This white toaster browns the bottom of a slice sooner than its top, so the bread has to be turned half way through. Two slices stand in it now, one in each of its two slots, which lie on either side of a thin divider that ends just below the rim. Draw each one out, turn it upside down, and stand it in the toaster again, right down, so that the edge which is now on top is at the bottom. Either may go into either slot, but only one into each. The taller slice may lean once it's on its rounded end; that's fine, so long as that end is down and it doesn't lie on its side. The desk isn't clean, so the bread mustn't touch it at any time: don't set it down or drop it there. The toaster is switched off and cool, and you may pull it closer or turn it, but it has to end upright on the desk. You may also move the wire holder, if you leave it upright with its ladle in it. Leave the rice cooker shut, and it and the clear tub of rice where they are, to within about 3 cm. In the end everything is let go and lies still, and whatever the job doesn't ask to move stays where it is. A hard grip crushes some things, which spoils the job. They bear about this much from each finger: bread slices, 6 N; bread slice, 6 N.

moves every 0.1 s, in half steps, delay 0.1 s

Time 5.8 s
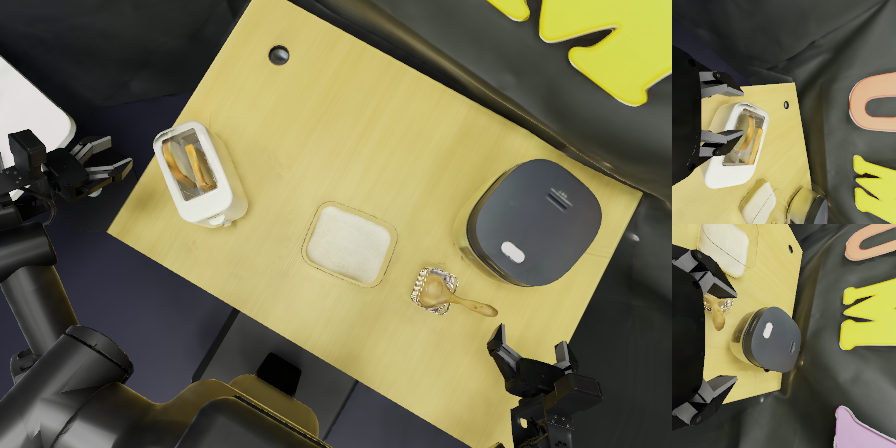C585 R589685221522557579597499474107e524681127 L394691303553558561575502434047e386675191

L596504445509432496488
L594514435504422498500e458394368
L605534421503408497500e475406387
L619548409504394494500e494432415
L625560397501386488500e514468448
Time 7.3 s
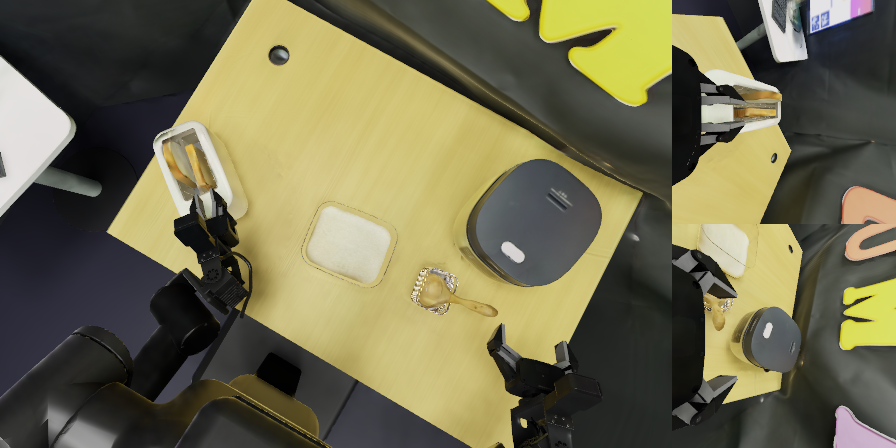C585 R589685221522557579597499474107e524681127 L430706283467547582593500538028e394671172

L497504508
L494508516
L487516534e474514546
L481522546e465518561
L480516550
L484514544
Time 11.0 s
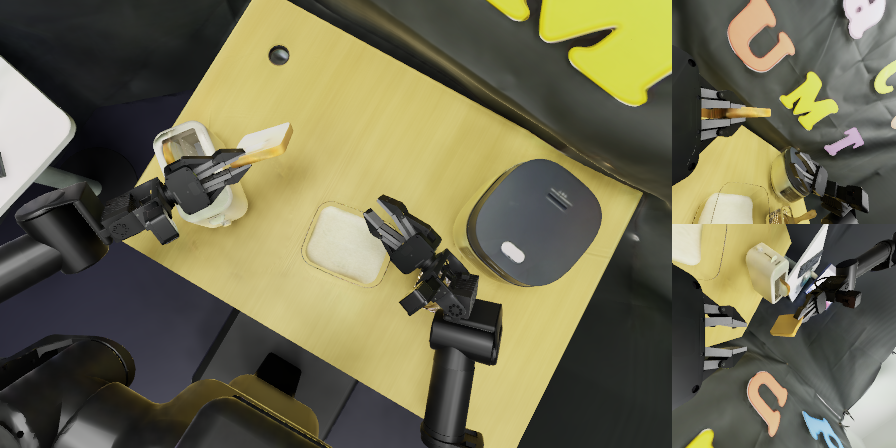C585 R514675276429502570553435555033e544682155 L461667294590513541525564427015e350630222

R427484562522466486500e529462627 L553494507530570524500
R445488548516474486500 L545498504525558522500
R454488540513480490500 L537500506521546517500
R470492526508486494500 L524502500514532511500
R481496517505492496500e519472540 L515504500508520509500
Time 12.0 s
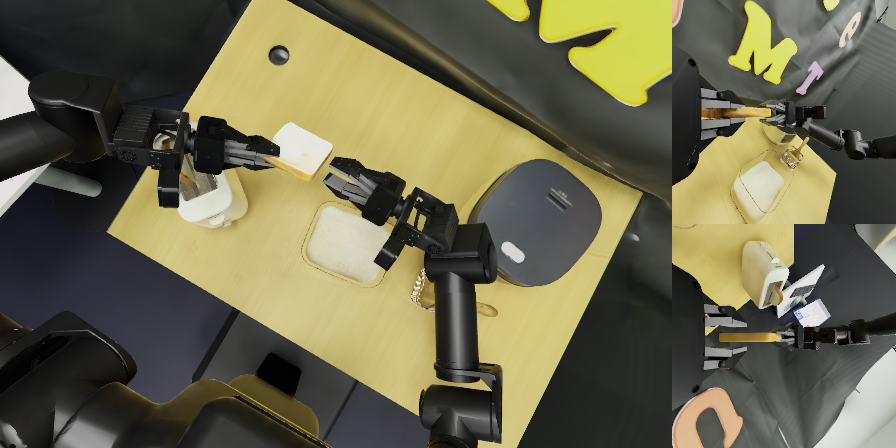C585 R496672290413501549529420553033e550672186 L474667294596528491472580447014e364613260

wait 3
R495498504
R488498507
R475496513
R464496518503498501500e501486523
R464496518e506482524
R469502514
R476500510499500498486
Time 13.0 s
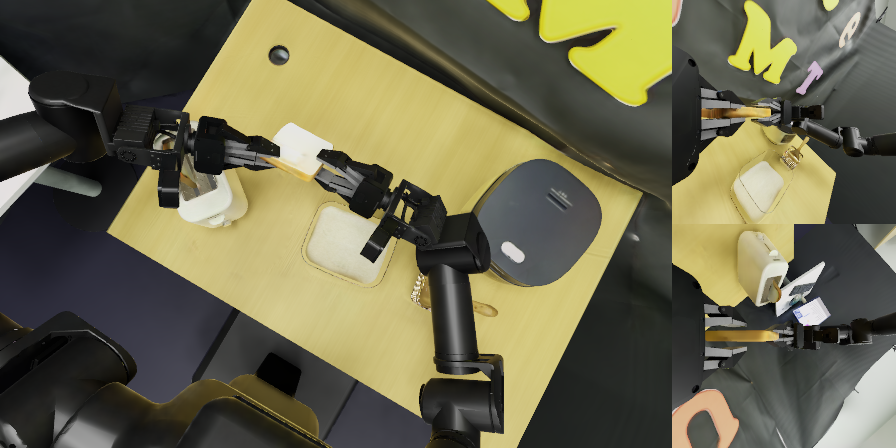C585 R490671294412500548529420552033e550670190 L474666294596528491472580447014e364613260

R479498507498500501486
R488496503501498502484e514488507
R492498501500498500491e520486506
R500504500500500496495
hold
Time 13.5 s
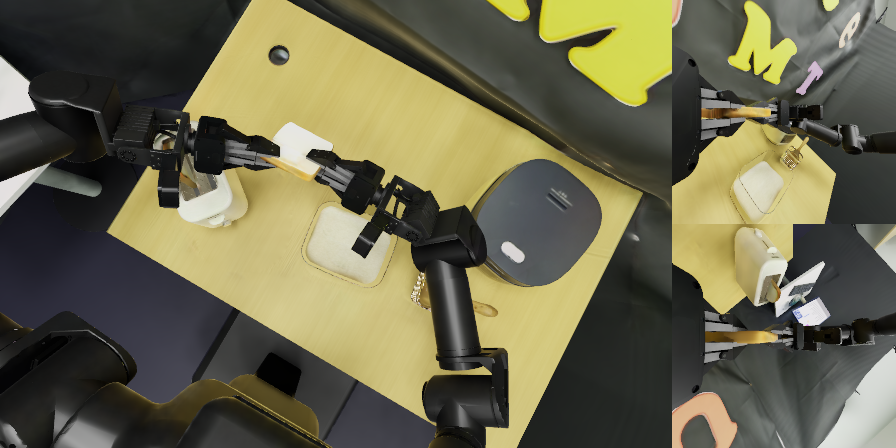C585 R487671295412500548528420553014e551668192 L474666294596528491472580447014e364613260

hold
hold
hold
L496500502500500500518
L495500502500500500518
R500498500498500501500 L477494503500500500513
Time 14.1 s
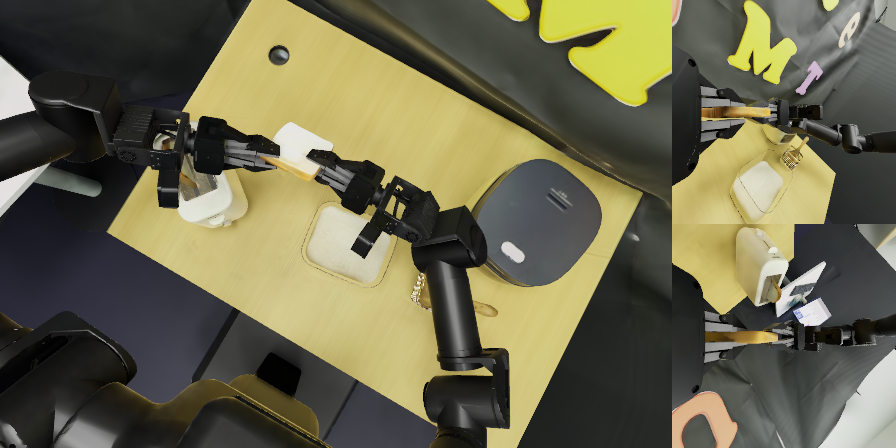C585 R487671295412501548528420553014e551668191 L473666294596528490471580447024e363614259

L461488506
R500500500481500512500e515494495 L453482512
R500500500463500520500e518498486 L451480513
R497504497437498532500 L465484509
R493498494417498545500 L478488510
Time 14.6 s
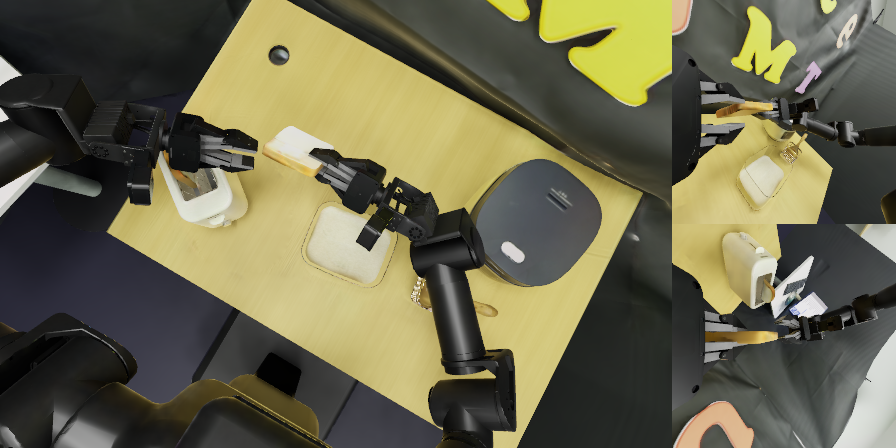C585 R488671296413500549538437568014e553668190 L464664294595529489470579447032e358619252

R493502490407498552500 L489492505
R497496493406498554500 L495494504
R498496495405498552500 L499494503
R498494496405500552500 L498496501
R499490498406500554500 L498496501
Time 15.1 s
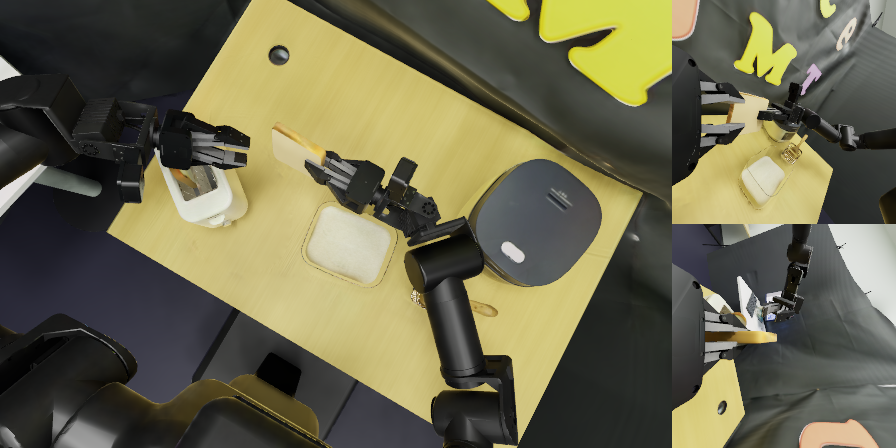C585 R487672295412501548546533582014e554670185 L461663295595528490471580447032e357620250

R497490499406500554500 L500496500
R501492502406500554500 L500496500
R502490504407500556500 L498498501
R502490505405500557500 L499498503
R502494504403502558500
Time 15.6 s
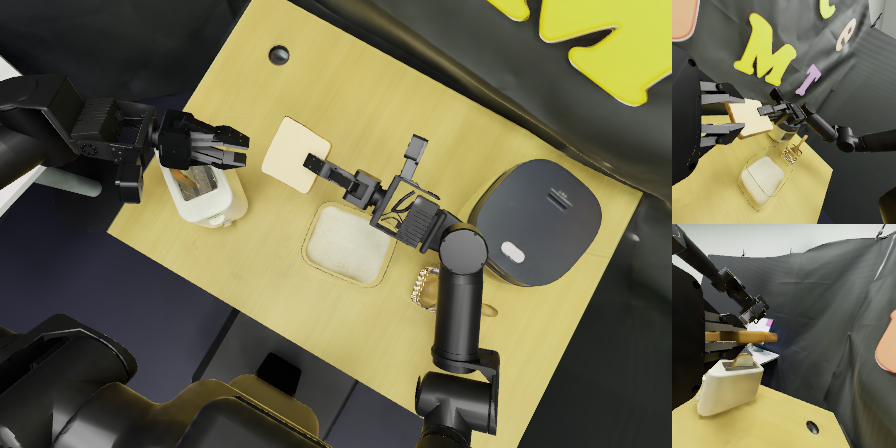C585 R487672295412502548512598517014e547671191 L461662295596528490471580447032e357621250

R500496500405500557500
R496502495401498558500
R492508491418496547500e500520465
R484506483443492534500e517512469
R487510486478494510500
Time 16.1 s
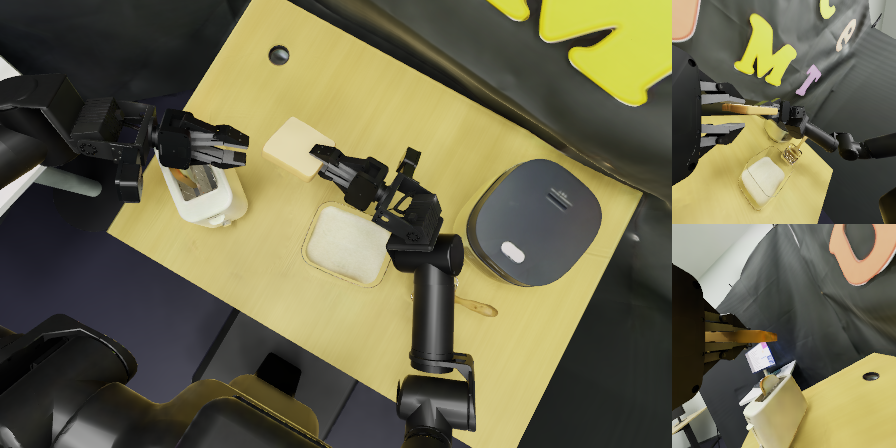C585 R488670296413500549472583452014e540674189 L461662295596528490472580447032e357621250

R493500494
R497498497
hold
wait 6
L507502497
L515504495
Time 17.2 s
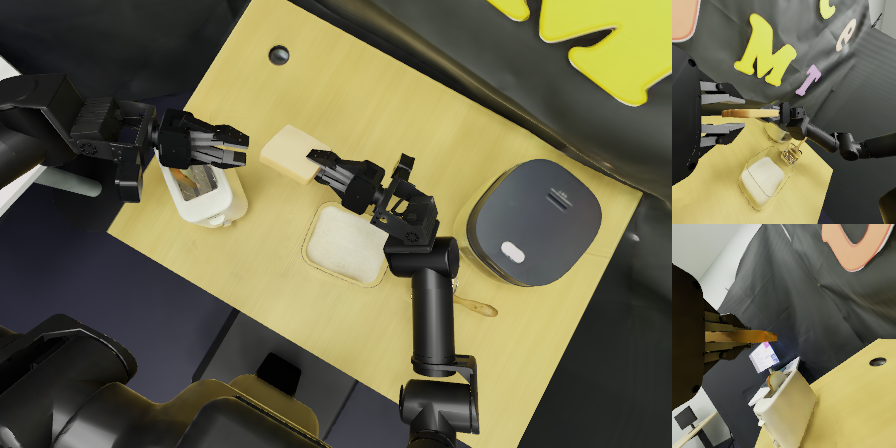C585 R487671295412500548471580447014e541675187 L461662295596528490472580447032e357620250

L529510492
L539512489
L539512485
L536512487
L526512489498502501487
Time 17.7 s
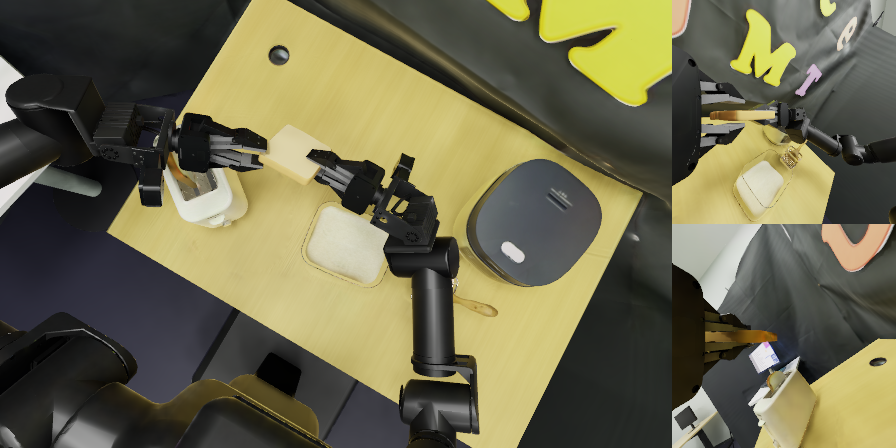C585 R487671295412500548471580447014e541675187 L469663294596527491472580447032e360617255

L518510490498502501487
L508508494498500501484
L503506497498500501491
L501504497498500501495
hold
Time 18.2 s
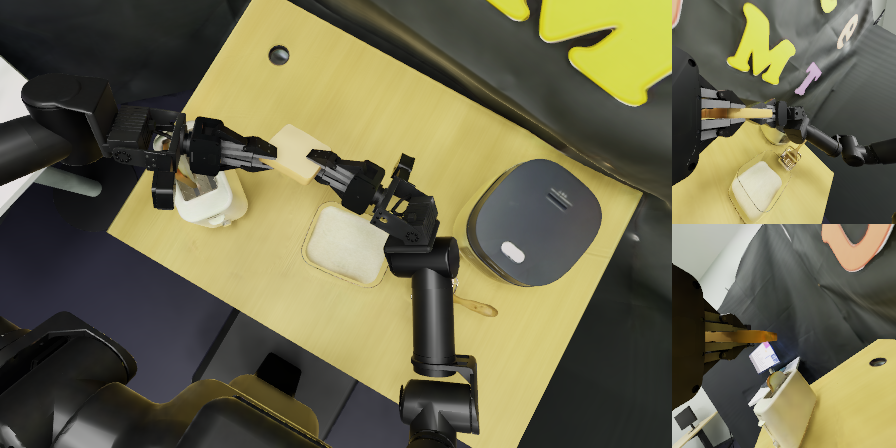C585 R487671295412500548471580447014e541675187 L473665293596527490472580447015e362615258

hold
hold
R502500499500500500518
R504500498500500500518
R519500489500500500513 L498500501
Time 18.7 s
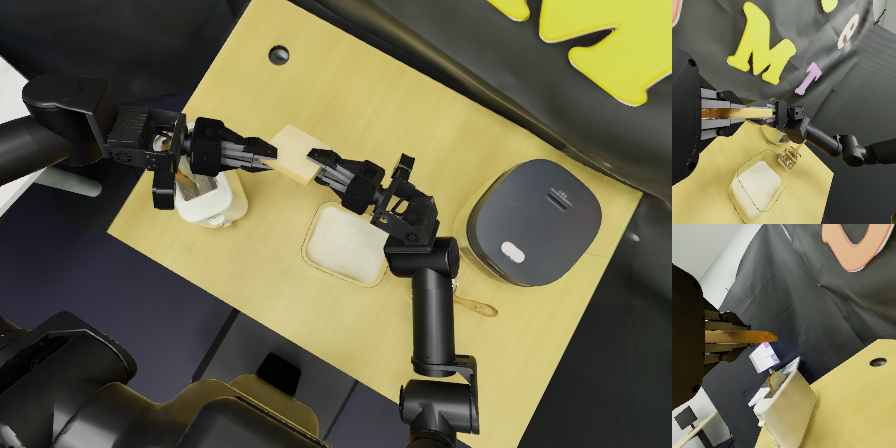C585 R487671295412500548471580447023e542675187 L473665293596527490472580447014e361615257

R534500483e536496482 L498500501499496498500
R542502482e541494480 L490500502496486495500
R541502480 L483500505490476493500
R527498486 L471496508485460485500
R516500493 L463494510480450480500
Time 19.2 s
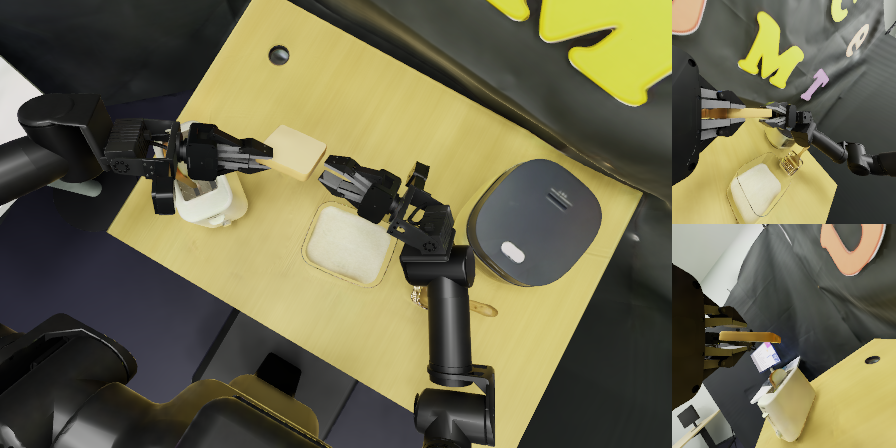C585 R495671290412500548471580447031e548674183 L470666294597524501482577439014e357621248

R507500497 L449498509473436477500
R504500500 L442498512469424474500
L436500508466418473500
L435502506464418472500
L434502505464418472500e524546370
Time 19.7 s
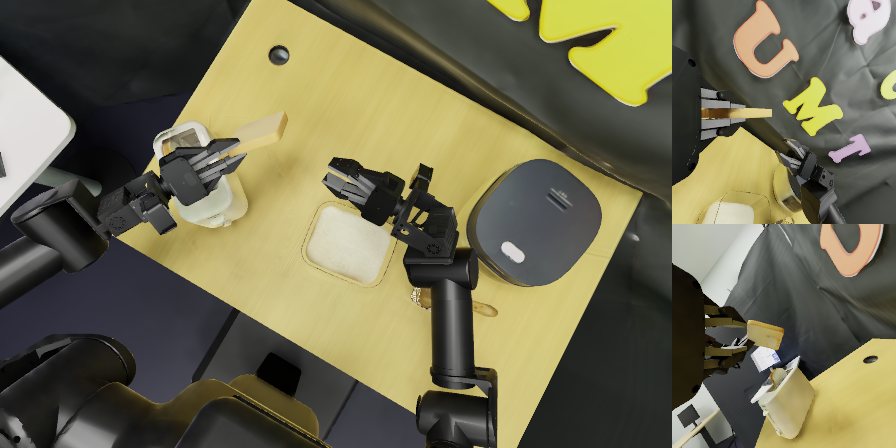C585 R496671290412500548471580447031e549674182 L458665298585512552535561428014e349636215

L436502504466418471500e540560391
L439496505467418469500
L443496505467420471500
L445496509470420472500
L448494512472420471500
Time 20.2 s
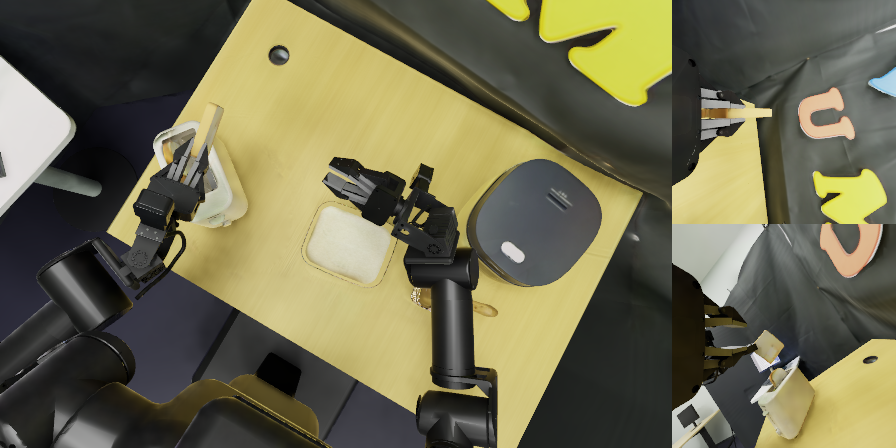C585 R496671290412500548471580447031e549674182 L437670300521527594593523472014e363655192

L454502516476426471500
L460508519481432471500
L467534514483444477500e604558533
L475544513487456480500e552524525
L485554506489474490500
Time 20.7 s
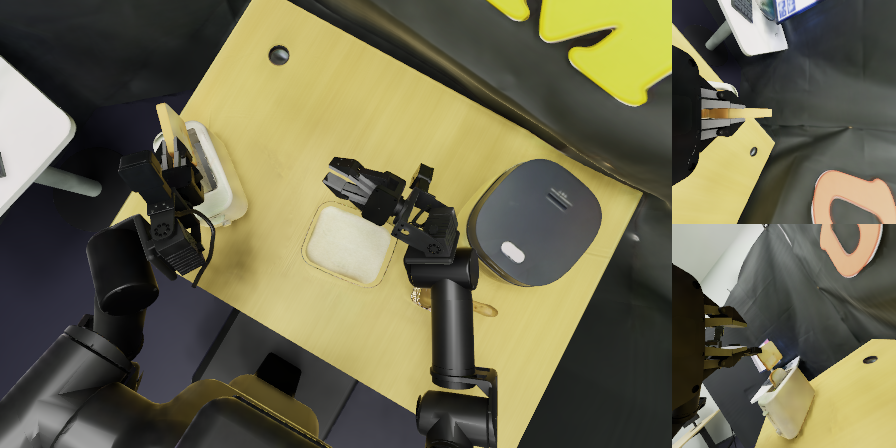C585 R496671290412500548471580447031e549674182 L424676302472548583595503530014e395681195

L491548504492484492500
L497536499496494495500
L499522498e469490503
L501512497e468490507
L500506500
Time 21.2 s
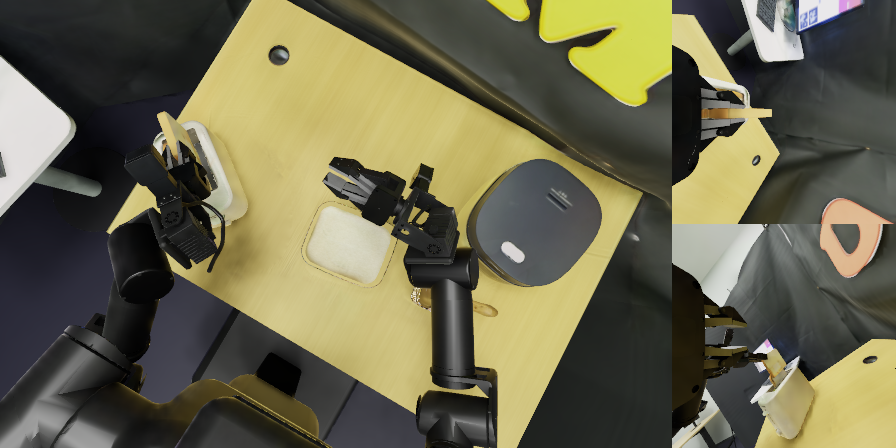C585 R496671290412500548471580447031e549674182 L423685303466553578592499540014e396681195

hold
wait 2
L500508500
L500516500
L499536498
L499550498e471486493
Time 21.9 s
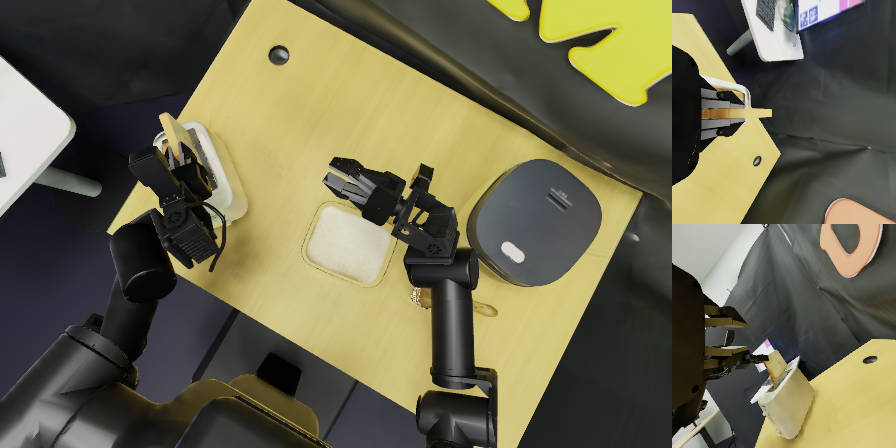C585 R496671290412500548471580447031e549674182 L422687303466552578592499540014e394680195

L500562496e467484495
L501566497
L500566496
L500560496
L500552496e482492508
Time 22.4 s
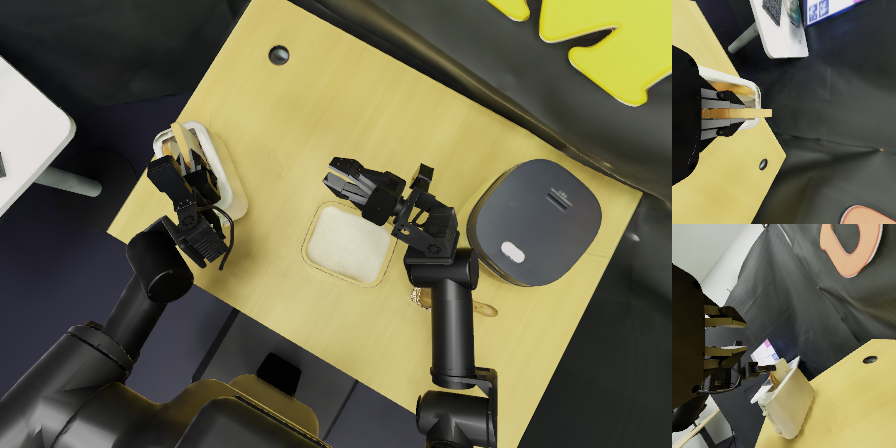C585 R496671290412500548471580447031e549674182 L422702303466552578592499540014e390678192

L501544497e476492515
L500534500
L502528499
L500518500
L499512498e484496514
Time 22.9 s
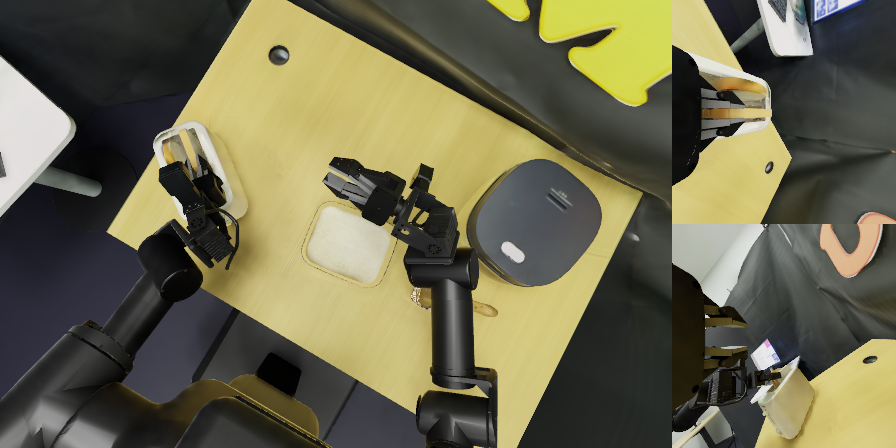C585 R496671290412500548471580447031e549674182 L422711303466553578592500540014e387677193

L500504500e484496514
hold
hold
hold
L501500497498500501512
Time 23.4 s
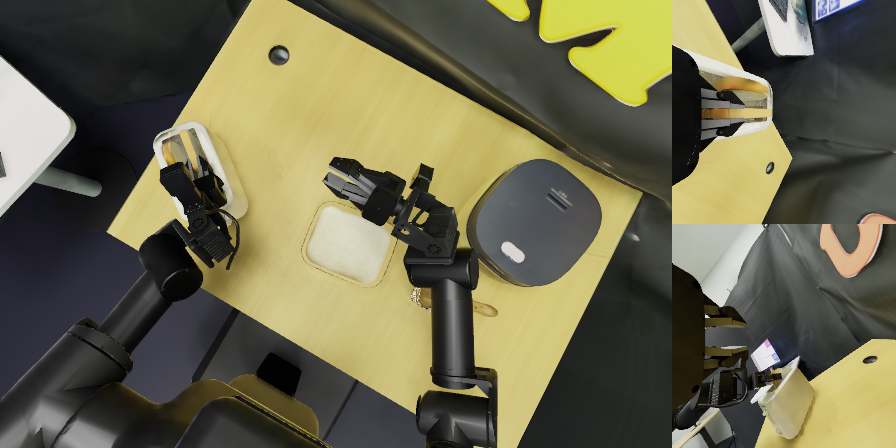C585 R496671290412500548471580447031e549674182 L422712303466553578592500540014e385676194

L501498497498500501512
L506486489500500500509
L510478478
L512474468
L512472462
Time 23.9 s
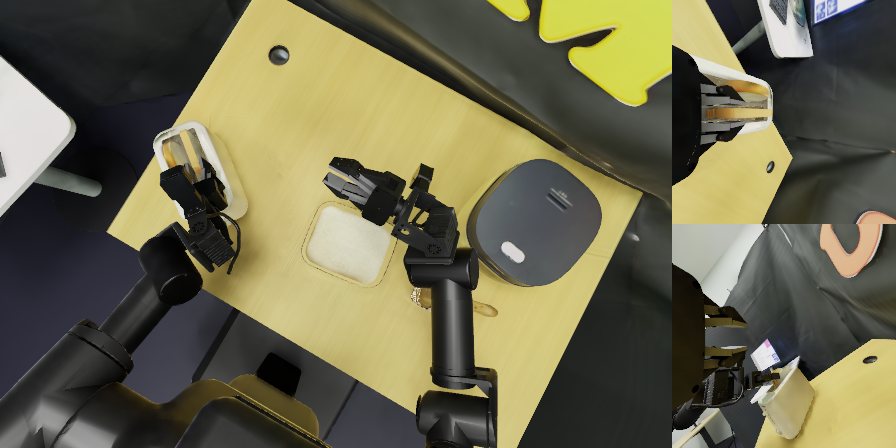C585 R496671290412500548471580447031e549674182 L423709300466553578592500540026e384675193

L498472455503502501500
L485472452505502502500
L473486459506500504500
L467496469506500504500
L471502478
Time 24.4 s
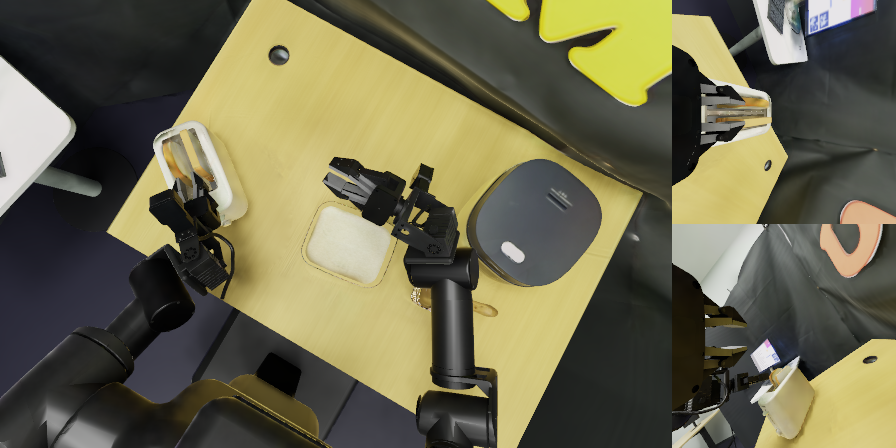C585 R496671290412500548471580447031e549674182 L421702291466548581592499540026e380670185

L477502486501502502500
L487498495
L492498497
hold
hold
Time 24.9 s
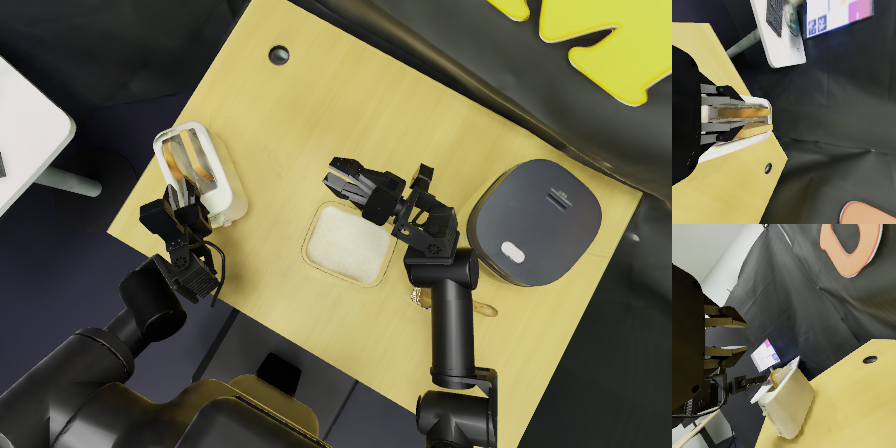C585 R496671290412500548471580447031e549674182 L417703288466547581592500539026e377666182

hold
L497504508
L494508516500498500500
L486516532
L482522543
L480522544
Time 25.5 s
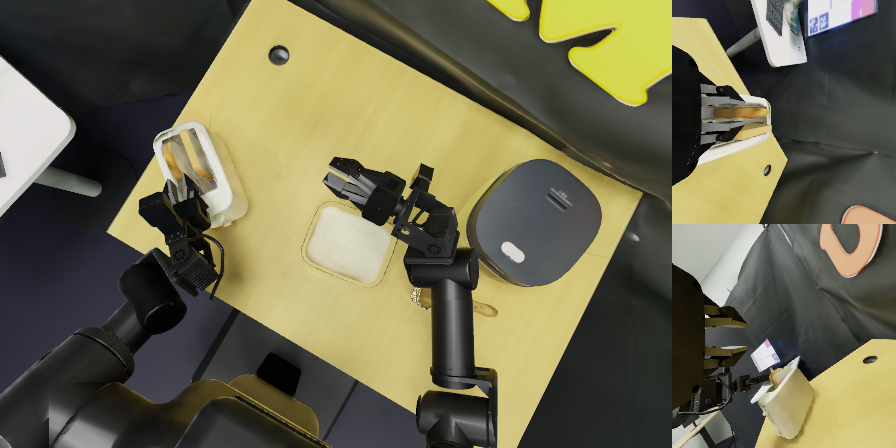C585 R496671290412500548471580447031e549674182 L415705293466548581592500539026e377667184

L483518540
L487512530501498502492
L492508521501498502492e493504525
L496506511500500500488e491500519
L500502504500500500492
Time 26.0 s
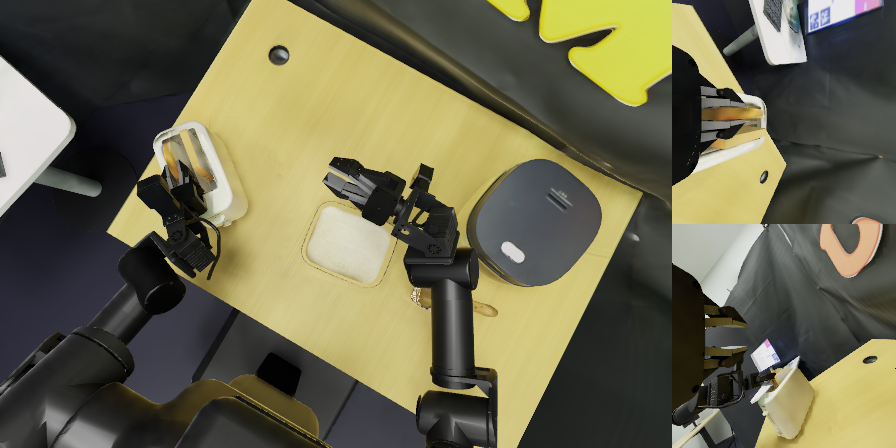C585 R496671290412500548471580447031e549674182 L412709300465547581592500540018e377669189

L501502502500500500495
L500502500
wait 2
L500490500
L500478500
L499448503
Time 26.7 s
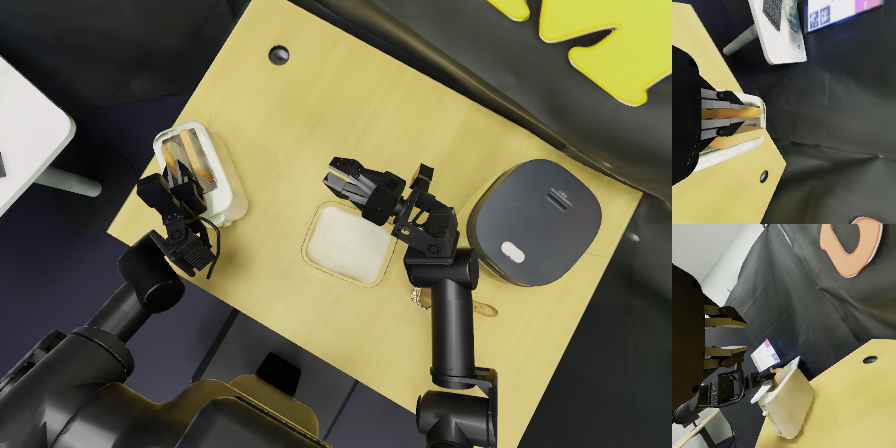C585 R496671290412500548471580447031e549674182 L412708300465547581592500540014e376669190

L498426501
L499402503
L499390503e504506505
L502382505505502502500e514514507
L502382505507504501500
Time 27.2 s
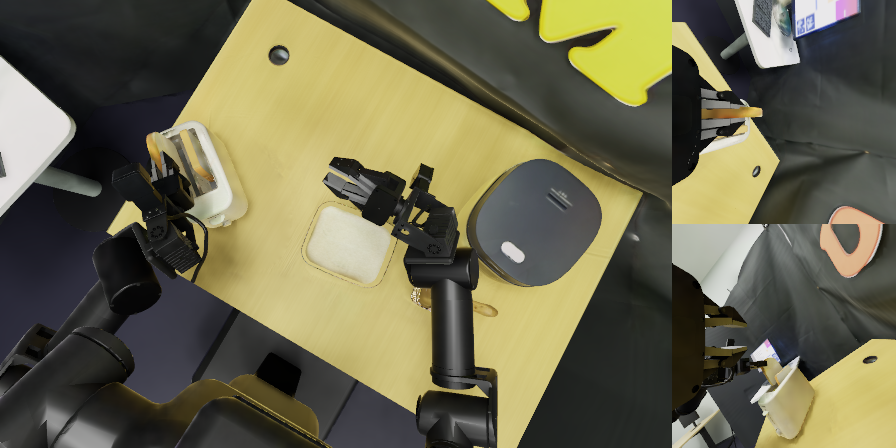C585 R496671290412500548471580447031e549674182 L412688300465548580592502539014e374667192

L515396504511516504500
L524410505515526509500e480486509
L539444498518542516500e464460478
L547464497523550518500
L558492488522562525500
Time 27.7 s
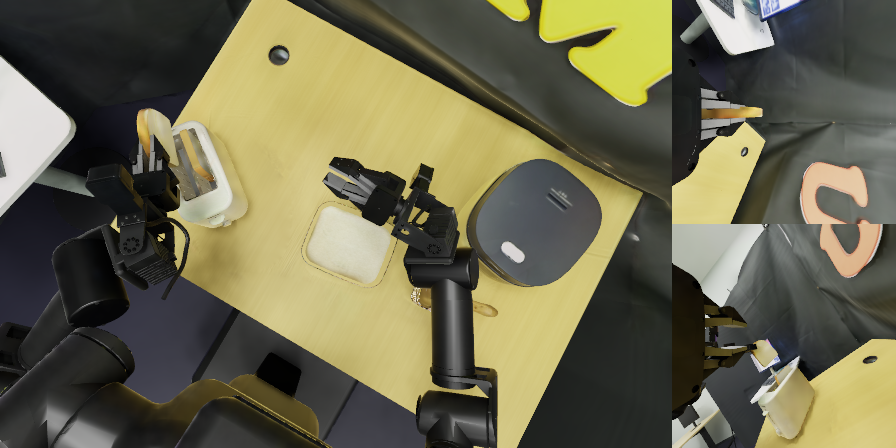C585 R496671290412500548471580447031e549674182 L420666301484534593599505515014e368663194

L570504485524572529500
L574518481523578533500
L573520481525578533500
L572518484527578532500
L571514487527578532500
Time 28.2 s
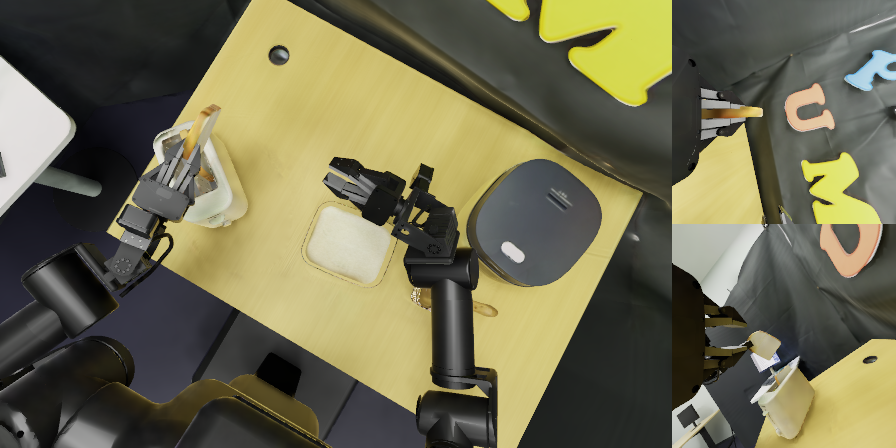C585 R496671290412500548471580447031e549674182 L440664298544512589583533454014e353639194

L570510491530578533500
L574504494533580531500
L575500496533580529500e501494628
L575498498534578529500e516488646
L568492501532570523500
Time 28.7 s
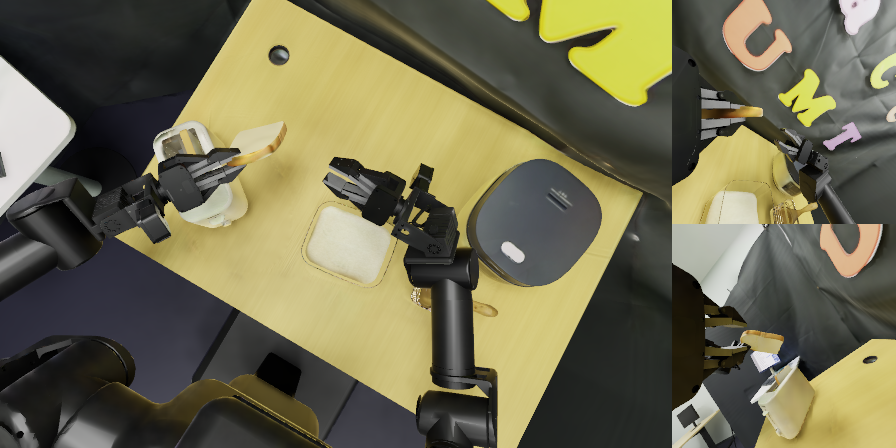C585 R496671290412500548471580447031e549674182 L460666293591513538521566428014e350631220

L565494500527566523500
L552498499524552520500
L541498499520542515500
L528502499511528510500
L518502501506518508500
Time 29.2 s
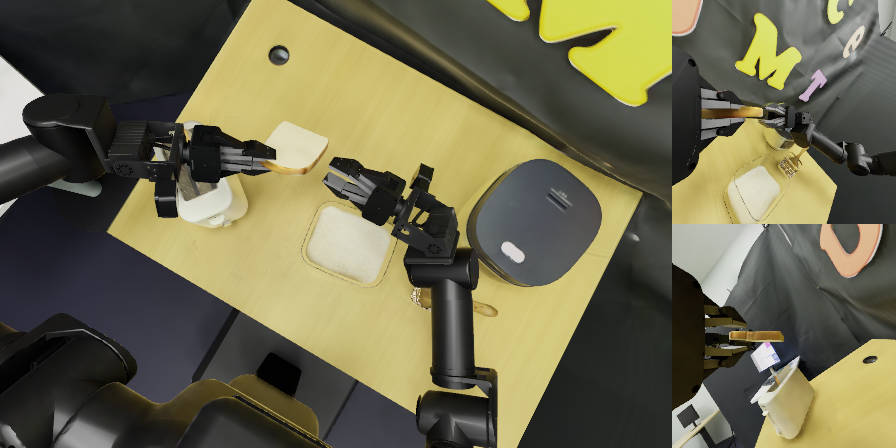C585 R496671290412500548471580447031e549674182 L473665292597525496477579444014e359618253

L508502499502508505500
hold
hold
hold
hold
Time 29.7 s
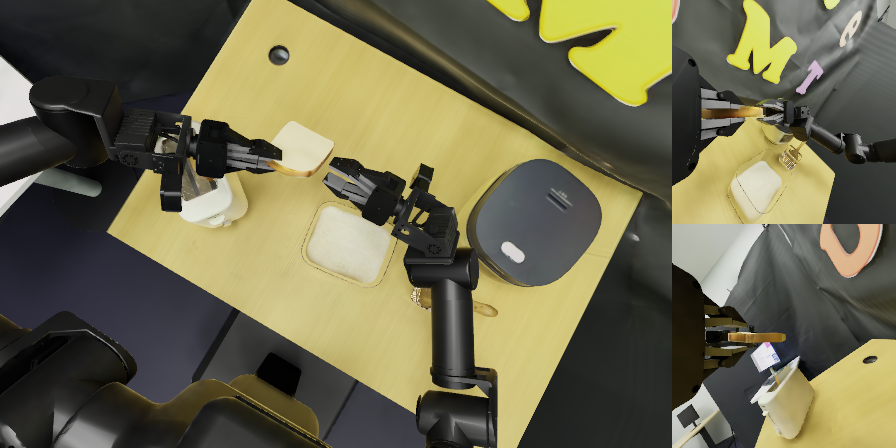C585 R496671290412500548471580447031e549674183 L475666292595528491471579446014e363614259

R495502504
R490502507
R478502514
R469502520
R469502520
R473500518
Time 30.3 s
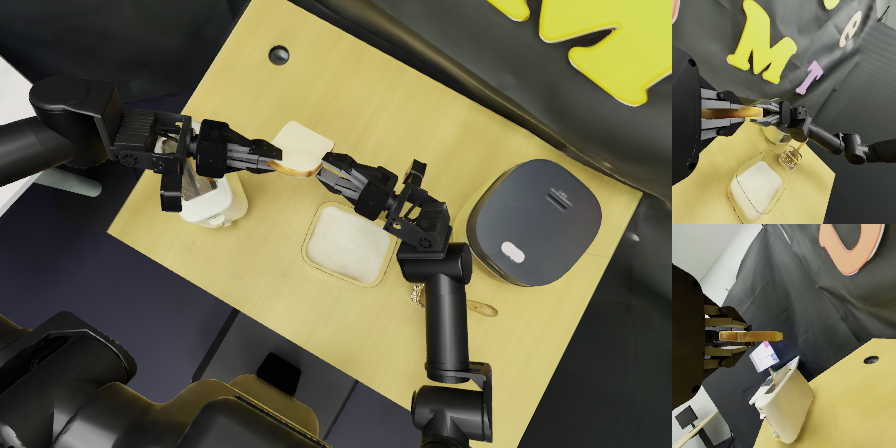C585 R492672293412500548471580447031e547674185 L475666292595528491471579447014e363614259

R480500513498500501486
R484498509498500501486
R491500504500500500484e511492504
R494498501502500499491e515492504
R500502500499500498495
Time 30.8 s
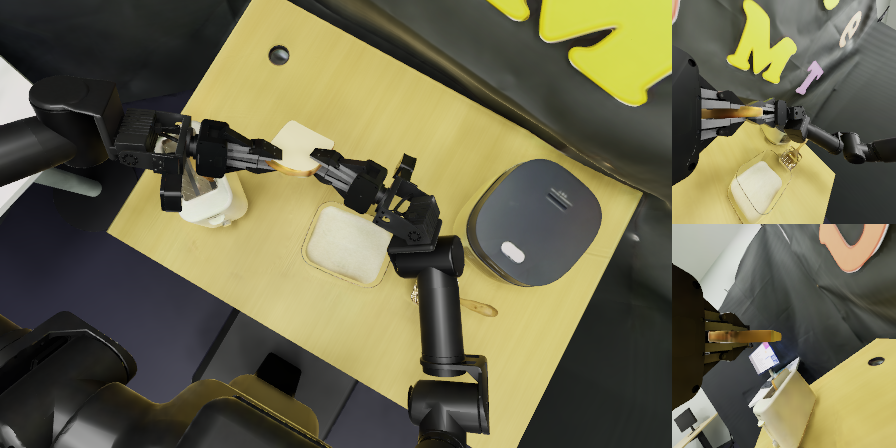C585 R488672295412500548470579447015e545673188 L475666292595528491471580447014e363614259

hold
hold
hold
hold
L496500502500500500519
L494500501500500500519
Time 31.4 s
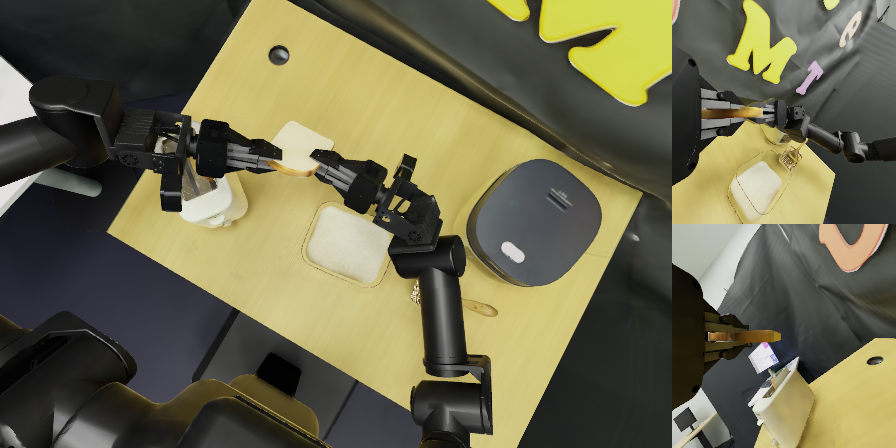C585 R488672295413500549471579446013e546673188 L475666292595528491471579447016e362615258

R499500498502498499500 L477494503500500500513
L463488505
R500500500519500489500 L455482511
R498500501537500480500 L452482510
R502498504564500466500 L463486510
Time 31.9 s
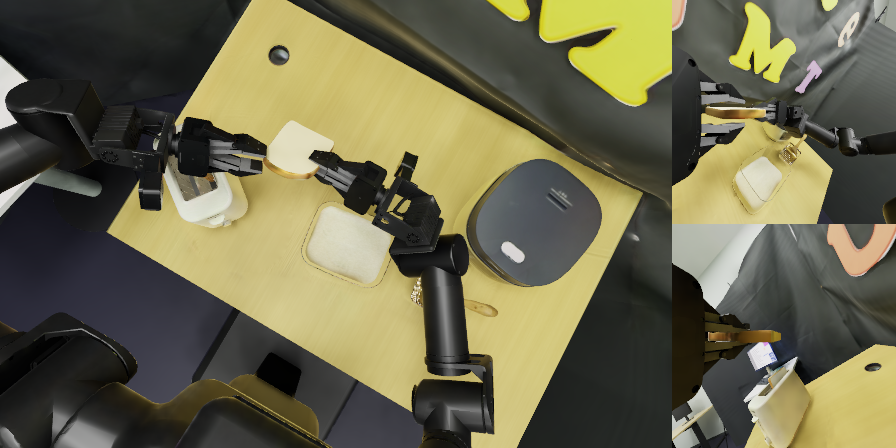C585 R488673295412501548476586455013e547672189 L467664292595529489470579447031e358619252

R503494503585500454500e536464528 L478490510
R505492502596498449500e547466512 L490494507
R505494496603496442500 L497498503
R499496494612494436500 L499498503
R498494490619494433500 L500500504
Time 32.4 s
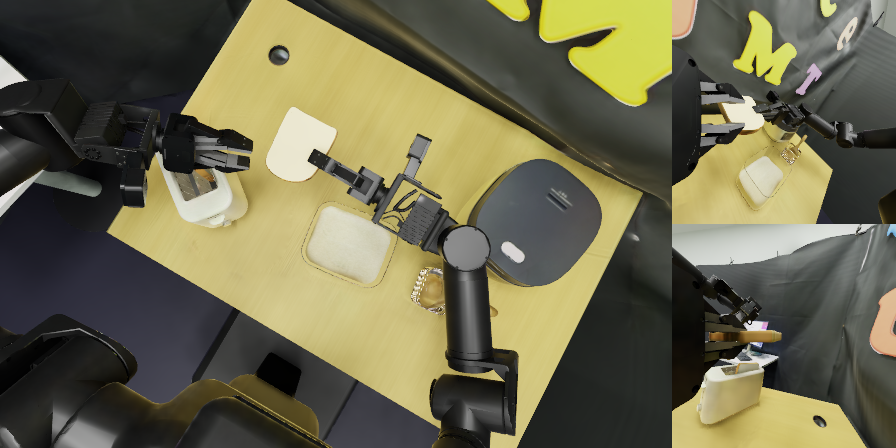C585 R489673297414500550514596523013e554667191 L463662294595528490471579446031e356622249

R494494487621494432500
R488496483617492434500
R486504482607494436500 L500500500499502498500
R490510487595496443500e483518490
R495512493592498447500e474516500
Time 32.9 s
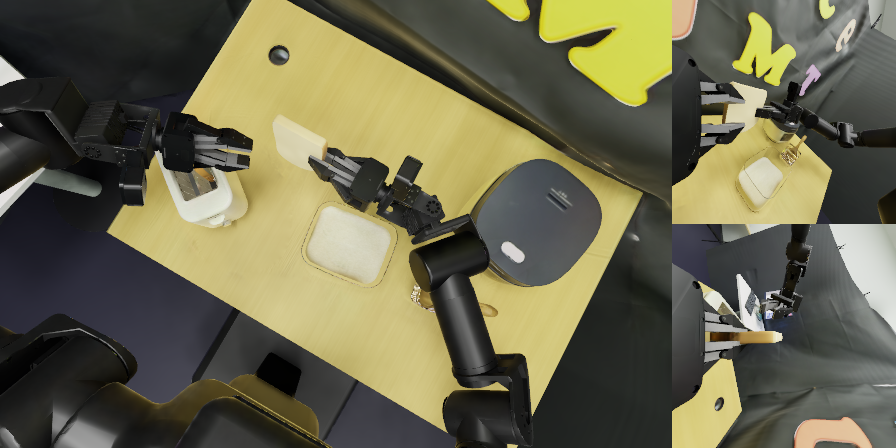C585 R489671296412501548548511587013e558667186 L463662294596528490472580447031e357621249

R498510501594500450500
R498510501584500452500
R500508504575500456500
R502504505553500470500
R503502507531500482500
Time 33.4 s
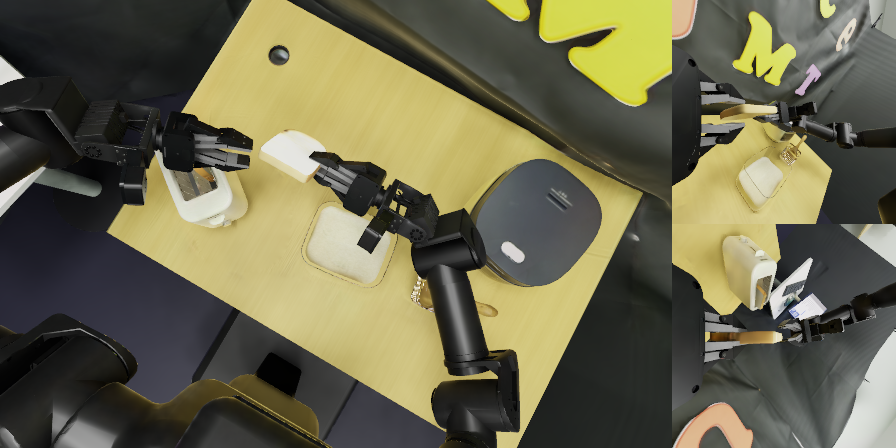C585 R488672294412500548533428561013e554667190 L463662294596528490471580447031e357621250

R503502507514500492500
R506498508
R502500505
R502502504
R502502504
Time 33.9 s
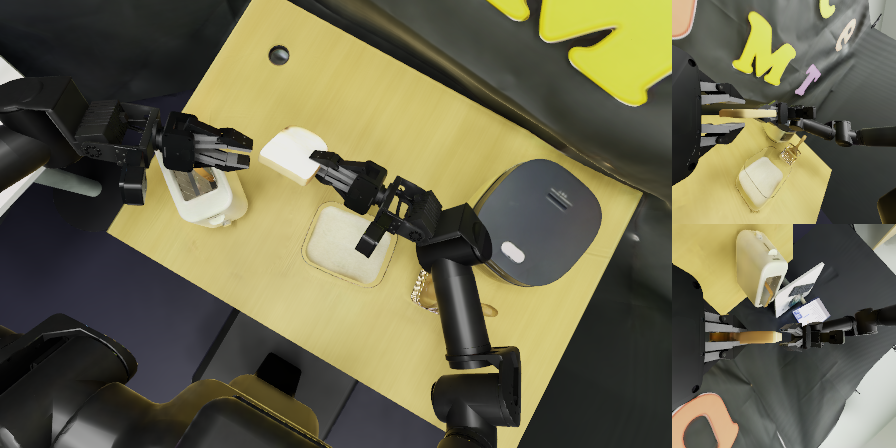C585 R488672295412500547529421554013e554666193 L463662294596527490471580447031e357621250

R502502504
R502502504
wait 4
L506502499
L513506499
L528510494501500502500
